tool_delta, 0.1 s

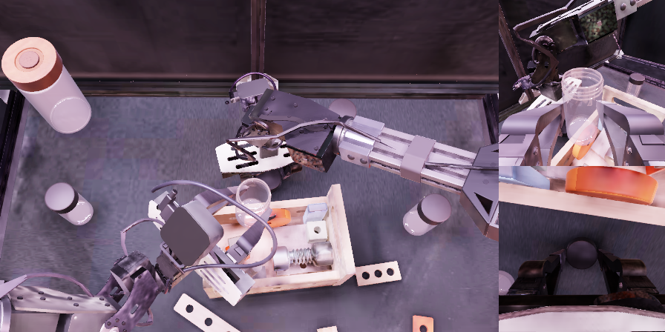R 28 731 269, 2 100 0, -97 2 -24, 43. L 2 569 172, 69 24 69, 70 2 -71, 36. Camera 752, 0 93 36, 100 0 0

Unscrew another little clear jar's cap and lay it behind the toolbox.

R497502502499499500510 L499500500500500500464
